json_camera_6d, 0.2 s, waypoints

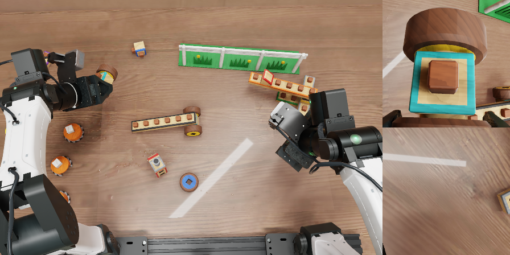R 241 27 770, -11 -1 99, 63 -77 6, 77. L -227 -94 815, 48 -23 85, 85 -12 -52, 51. Camera 903, 0 -33 -94
{"right": {"position": [0.241, 0.027, 0.770], "rotation": [-0.766, -0.636, -0.097, 0.633, -0.772, 0.062], "gripper": 0.077}, "left": {"position": [-0.227, -0.094, 0.815], "rotation": [-0.217, -0.967, -0.135, 0.849, -0.118, -0.515], "gripper": 0.051}}

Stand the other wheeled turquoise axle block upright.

{"right": {"position": [0.241, 0.027, 0.770], "rotation": [-0.765, -0.636, -0.096, 0.633, -0.771, 0.063], "gripper": 0.078}, "left": {"position": [-0.266, -0.109, 0.823], "rotation": [-0.133, -0.962, -0.240, 0.903, -0.018, -0.429], "gripper": 0.010}}
